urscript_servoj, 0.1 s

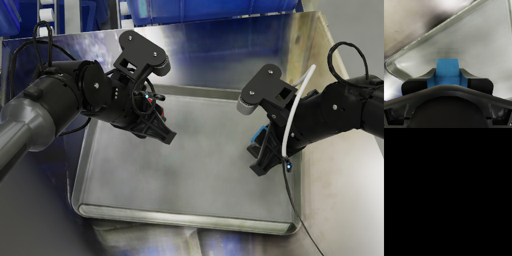R joints 25 103 -64 15 33 -31, 362 -114 52, 31 31 -90, -69 72 1, 33. L joints -24 114 -83 -17 38 32, 420 67 79, 33 -36 -87, 73 68 0, 34. Camera 8 54 710, 51 -7 -86, -14 -99 0
servoj([0.4302, 1.7944, -1.1192, 0.2679, 0.5739, -0.5367]) # right
rq_move(156) # right
servoj([-0.4183, 1.9883, -1.4478, -0.3002, 0.6593, 0.5666]) # left
rq_move(154) # left

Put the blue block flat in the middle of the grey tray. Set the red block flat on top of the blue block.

servoj([0.4327, 1.7759, -1.1314, 0.2562, 0.5873, -0.5274]) # right
rq_move(255) # right
servoj([-0.4177, 1.9804, -1.4554, -0.3016, 0.6647, 0.5652]) # left
rq_move(255) # left
